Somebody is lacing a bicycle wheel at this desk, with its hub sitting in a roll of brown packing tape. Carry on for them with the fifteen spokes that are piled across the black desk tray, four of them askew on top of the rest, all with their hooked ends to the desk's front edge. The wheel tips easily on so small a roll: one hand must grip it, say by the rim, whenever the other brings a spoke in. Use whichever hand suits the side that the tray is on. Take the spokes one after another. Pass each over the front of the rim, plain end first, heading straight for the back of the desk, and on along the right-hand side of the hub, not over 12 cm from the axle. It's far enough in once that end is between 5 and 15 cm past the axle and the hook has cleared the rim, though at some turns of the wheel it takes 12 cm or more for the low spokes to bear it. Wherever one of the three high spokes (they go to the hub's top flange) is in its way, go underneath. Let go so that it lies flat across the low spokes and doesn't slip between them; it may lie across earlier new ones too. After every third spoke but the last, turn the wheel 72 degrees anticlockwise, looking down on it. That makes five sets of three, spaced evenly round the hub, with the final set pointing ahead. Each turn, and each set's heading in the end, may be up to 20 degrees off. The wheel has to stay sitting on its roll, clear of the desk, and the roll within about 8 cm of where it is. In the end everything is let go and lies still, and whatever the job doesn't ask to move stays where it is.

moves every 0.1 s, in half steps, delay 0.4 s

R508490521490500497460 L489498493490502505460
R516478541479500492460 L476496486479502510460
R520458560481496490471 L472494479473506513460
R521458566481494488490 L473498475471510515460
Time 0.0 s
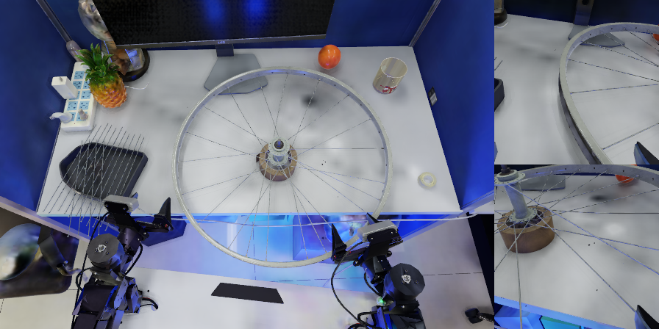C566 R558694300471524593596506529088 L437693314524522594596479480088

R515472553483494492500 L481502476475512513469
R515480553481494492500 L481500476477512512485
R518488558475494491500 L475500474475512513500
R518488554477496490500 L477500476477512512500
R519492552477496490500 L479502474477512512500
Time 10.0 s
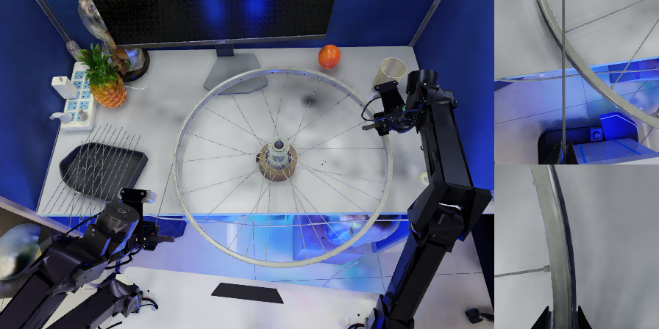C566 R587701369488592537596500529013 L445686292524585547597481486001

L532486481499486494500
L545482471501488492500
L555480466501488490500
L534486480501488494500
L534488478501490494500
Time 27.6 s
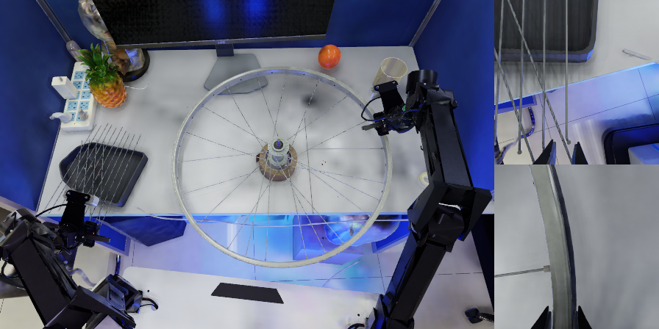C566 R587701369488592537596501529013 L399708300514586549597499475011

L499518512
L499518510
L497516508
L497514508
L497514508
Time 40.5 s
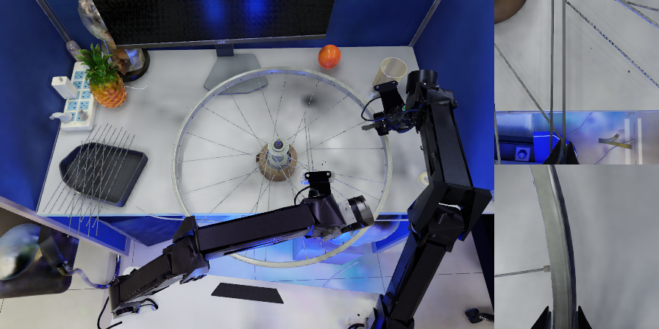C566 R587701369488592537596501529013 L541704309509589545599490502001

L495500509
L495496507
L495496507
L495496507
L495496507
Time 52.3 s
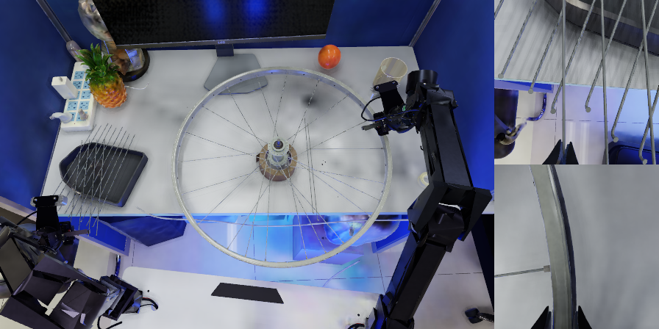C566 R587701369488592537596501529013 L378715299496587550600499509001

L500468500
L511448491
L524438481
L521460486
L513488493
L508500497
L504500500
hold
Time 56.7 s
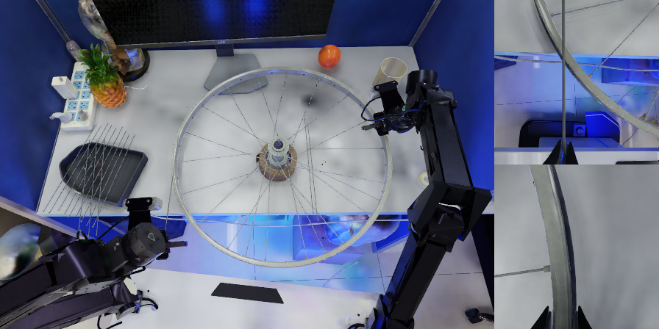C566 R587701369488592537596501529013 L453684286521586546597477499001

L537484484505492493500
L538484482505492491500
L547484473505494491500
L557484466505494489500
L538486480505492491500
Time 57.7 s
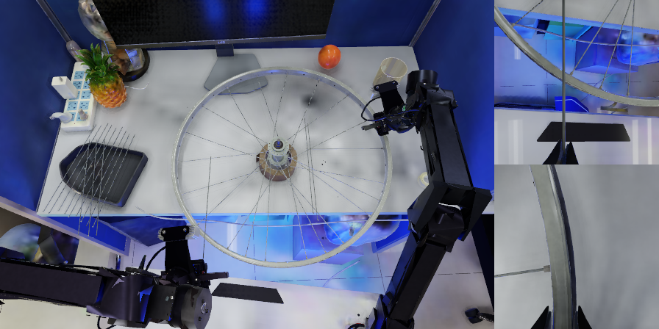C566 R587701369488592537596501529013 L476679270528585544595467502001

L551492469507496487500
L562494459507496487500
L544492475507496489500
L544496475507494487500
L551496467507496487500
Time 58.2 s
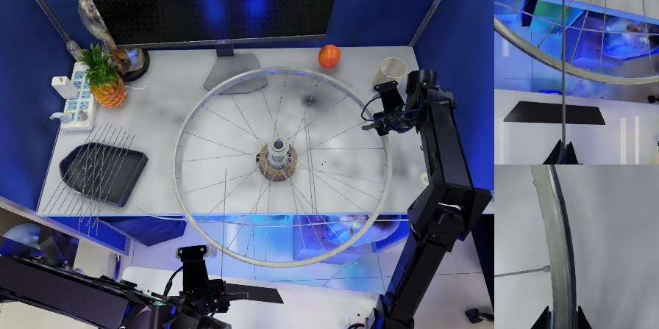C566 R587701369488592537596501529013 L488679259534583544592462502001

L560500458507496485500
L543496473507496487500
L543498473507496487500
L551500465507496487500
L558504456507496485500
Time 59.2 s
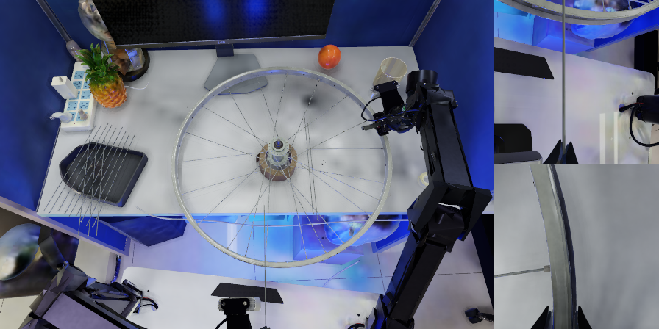C566 R587701369488592537596501529013 L509683239542579545588452502001

L541500472507496487500
L549502465507496487500
L554510456507496487500
L539504470507498487500
L539502472507498487500
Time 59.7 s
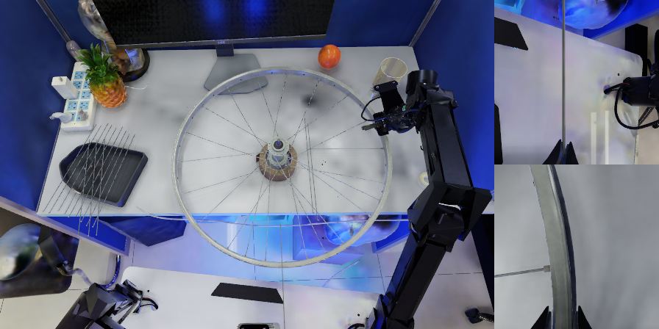C566 R587701369488592537596501529013 L519686230545577545585448503001

L548502463509496485500
L554508456509496487500
L537504470507498489500
L538502476507496489500
L551502469507496489500
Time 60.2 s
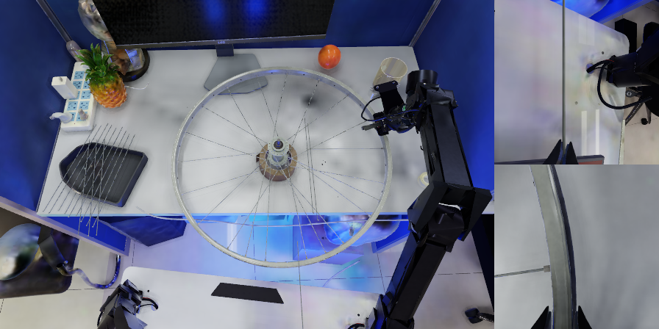C566 R587701369488592537596501529013 L529690219549574546582443503001

L556510462509496491500
L532506479509498493500
L515498529507498505500
L515492567505498514500
L517494583504500520500
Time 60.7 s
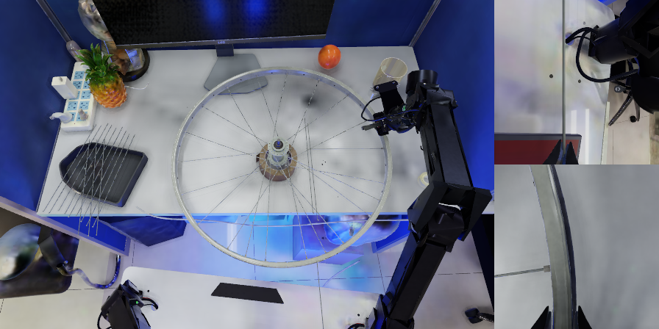C566 R587701369488592537596501529013 L541694209552571547579439503001

L508490582504502522500
L500484576502502522500
L496484577502502522500
L496486557503502514500
L498486559503504512500
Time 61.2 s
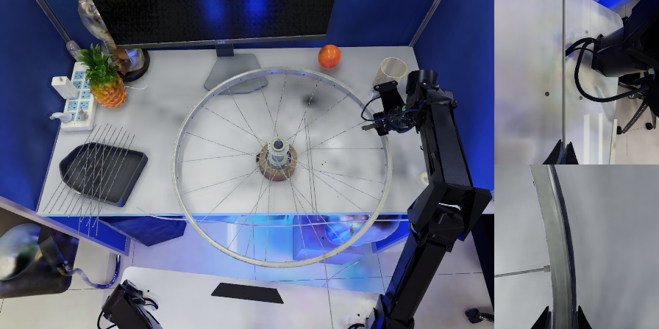C566 R587701369488592537596501529013 L545698217544576548586448504001

L497486565501504514500
L496488581502502516500
L497488565503500512500
L498486557503502506500
L498486562502504504500
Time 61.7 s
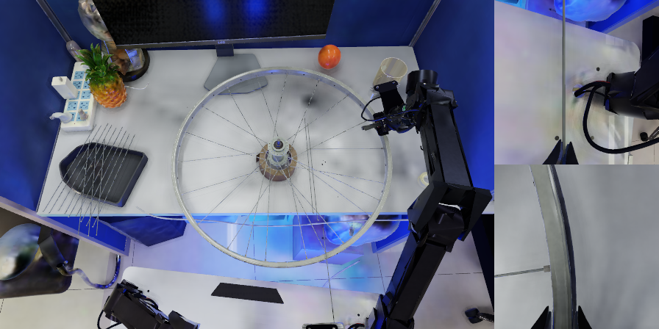C566 R587701369488592537596501529013 L545698232532583545593462503001

L500486578502502504500
L502486562
L500488556
L500490562502504498500
L502488580
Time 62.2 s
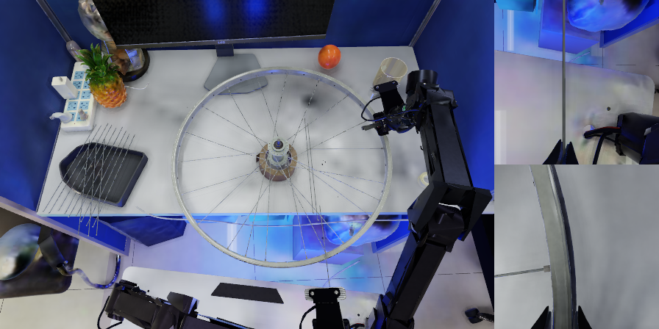C566 R587701369488592537596501529013 L544698247524587543596472504001

L503488564
L502490558504502500500
L502494562503502506500
L500494582505500508500
L498496562507500507500
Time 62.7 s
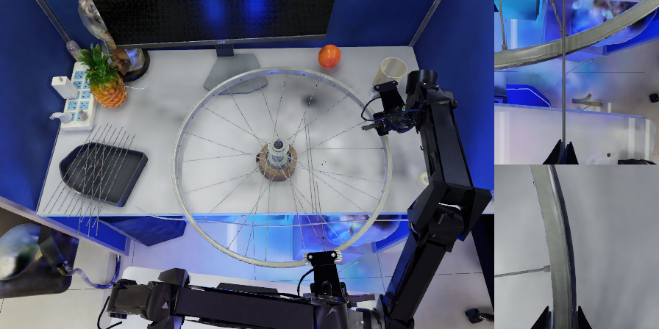C566 R587701369488592537596501529013 L544698263523588541596473505001

L496504555507504513500
L496504563508504517500
L494508581508502519500
L490506563508500515500
L492504557509502509500
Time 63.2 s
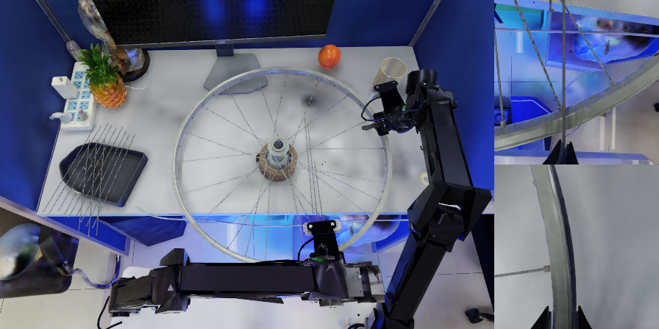C566 R587701369488592537596501529013 L544697277519589540597477504001

L496504559511504505500
L501502566510502503500
L498504562510500503500
L500500540510500503500
L503500530510500501500
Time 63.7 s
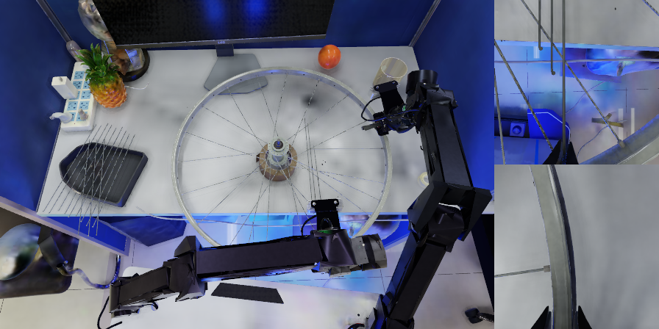C566 R587701369488592537596501529013 L544700291511590541599487502001

L501502528510500501500
L499504530508500501500
L497504530508498501500
L499504526508498501500
L500504522508498501500
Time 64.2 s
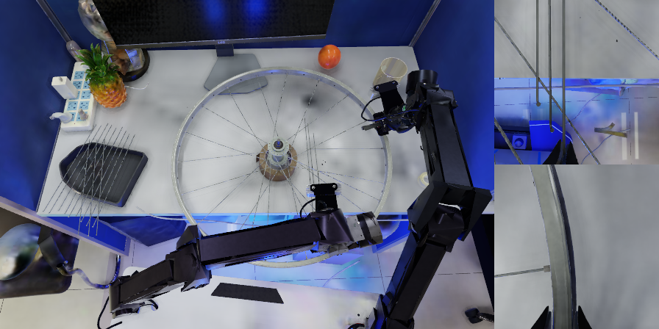C566 R587701369488592537596501529013 L544702300511590543599488501001

L498504522508500501500
L498502524508500501500
L498498520508498501500
L499494514508498499500
L499494510508498499500
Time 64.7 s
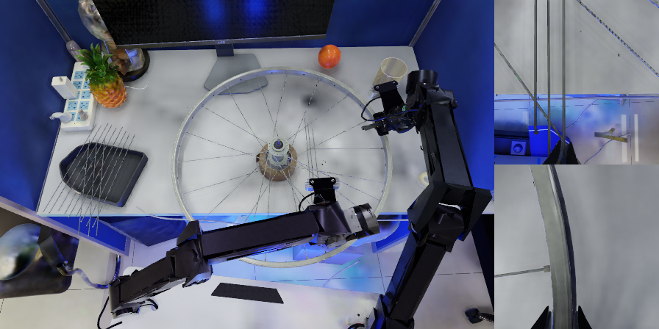C566 R587701369488592537596501529013 L544704304510589543599488501001

L499492508508498501500
L499490508506498499500
L499490508506498501500
L499494506
L498496504
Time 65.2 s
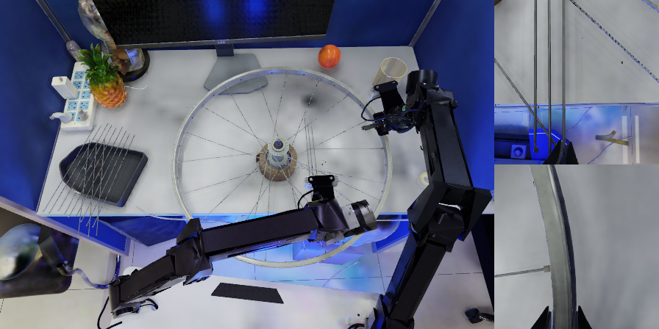C566 R587701369488592537596501529013 L544705307510589544599488501001

hold
hold
hold
hold
hold
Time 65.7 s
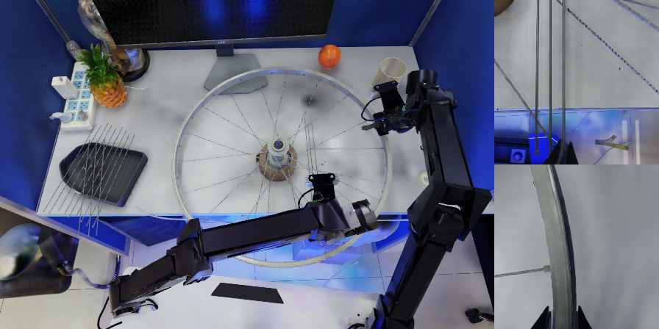C566 R587701369488592537596501529013 L544704307510588546599488501001

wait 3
L500500500500500498514
L500500500500500500510
L500498500500500498506
L500496500
hold
L502494500
L501470494501500494500
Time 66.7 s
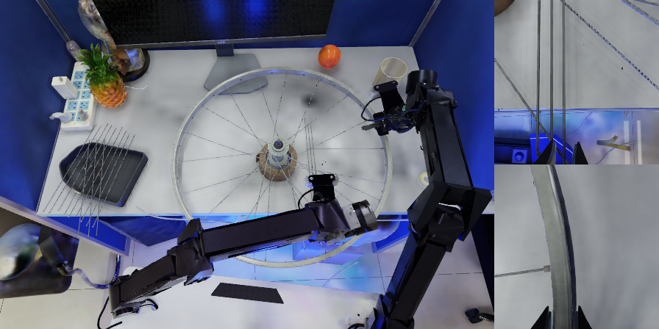C566 R587701369488592537596501529013 L543705307509588547599489501011

L503448488501500488500
L502428482500500484500
L500426478498500484500
L498458484497500492500
L499486492
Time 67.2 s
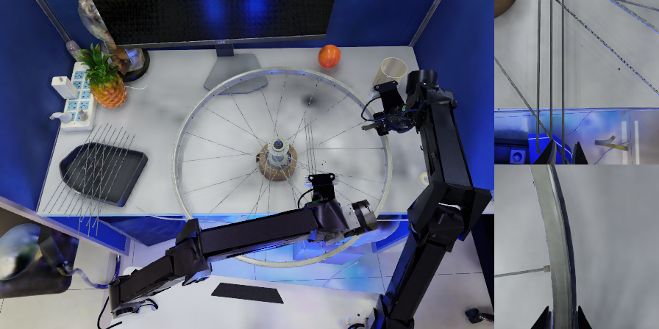C566 R587701369488592537596501529013 L544702307511587547599486501011

L498506496
L500506496
L500506496
L500506496
L500506498
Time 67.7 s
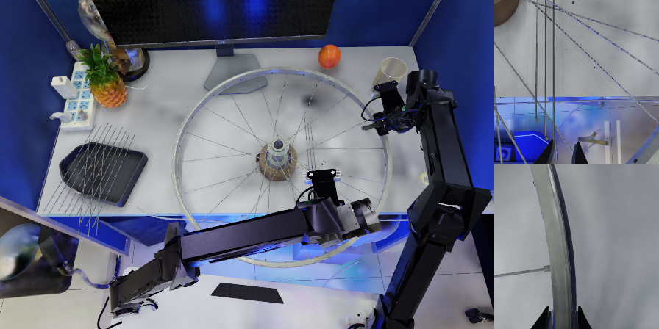C566 R587701369488592537596501529013 L544690304519586548598478501011

L500506498
L500506500
hold
hold
hold
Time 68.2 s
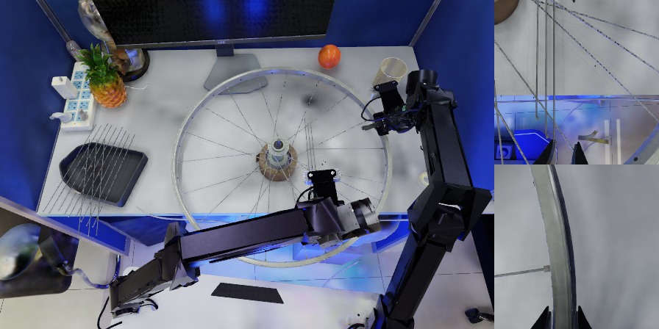C566 R587701369488592537596501529013 L544690304519586547598478501011

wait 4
R500500500500500500531 L470500499
R500500500500500500531 L439500498500498502500
R506500499500500496523 L450486501
R522482498499504488505 L450480505
R524462496499504488500 L438490504504500500500
R516452496499502492500 L428488505
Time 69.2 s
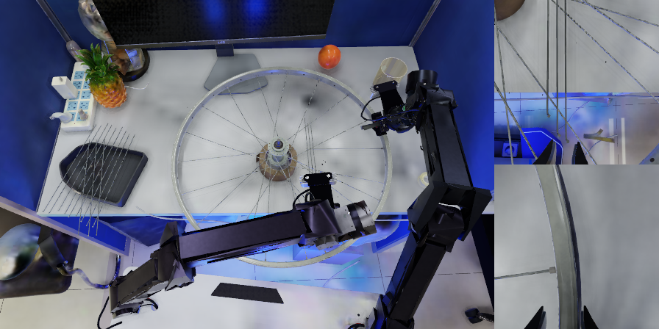C566 R585701369485592537595504530029 L540693303516587546598481501011

R513468493497502494500 L452488505504500500500
R507484473495512494500 L452488505
R501490454495520494500 L440494502502498502500
R499482450499524494500 L426490504
R501486470501518494500 L450490505
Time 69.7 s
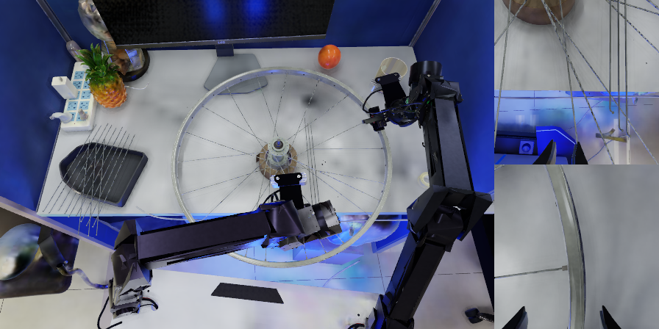C566 R585693370486591538595502530043 L524691303515587546598482503011

R502498466501520494500 L450492505504500500500
R499510454499526494500 L440496502502500502500
R497506448501530494500 L426494502
R501502468501522494500 L448492503
R502504466501522494500 L450494501502500502500
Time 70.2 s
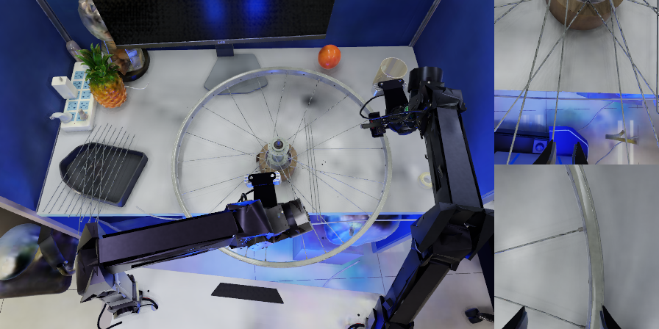C566 R583689360491592538598503518043 L510691303513588547599484504011

R499510454501526494500 L440500500
R496508446501530494500 L426498500502500504500
R500504466502522496500 L450496501
R502506466499522494500 L450498499
R499508454499526494500 L436502499500500504500
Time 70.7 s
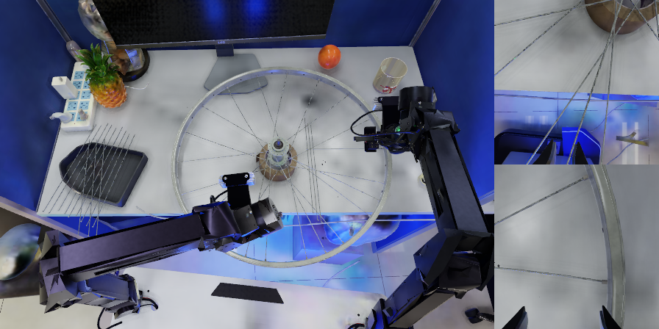C566 R579691347499592538600502499043 L493691303510588547599486505011

R496508444499530494500 L426500500
R504506463501522494500 L448500499
R504506463501524494500 L445502498500500504500
R499508454499526492500 L435504497501500506500
R496508444499530492500 L423502496501500506500
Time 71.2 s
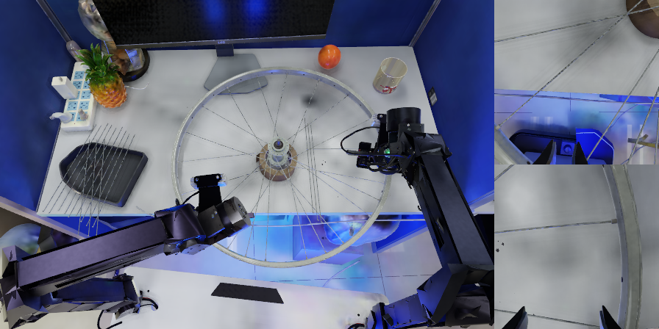C566 R575691337504592538599502484043 L480691302509587548599487506011

R504508459499524494500 L447502497
R506508459499524494500 L447504497
R501508452499526492500 L435506497500502504500
R498510440497530492500 L425504496501502506500
R504508457497524492500 L447504495501502506500
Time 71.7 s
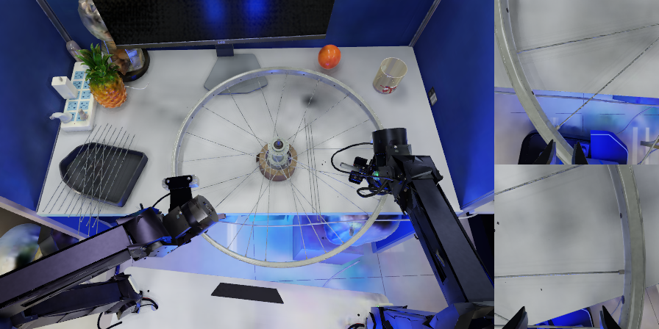C566 R572692326511592537594502467043 L464691302506587548599489508011

R506508457499524492500 L449506495
R503508449499526492500 L437508494500502504500
R500508442499530492500 L427508493501502506500
R506506459499524490500 L449506495499504506500
R506506457499524490500 L451508495499504506500
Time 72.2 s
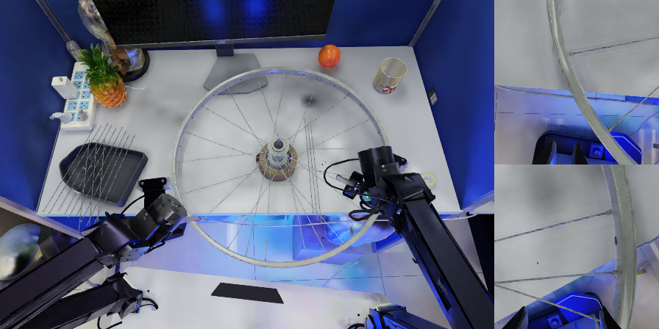C566 R569692315517592534588502452043 L450693301504587549599491509011

R503508449499528490500 L439510494
R502508439499530490500 L429510491
R508506459499524490500 L453508493500508504500
R508504463499522490500 L457510492499510506500
R506504459501522490500 L443514492500506504500
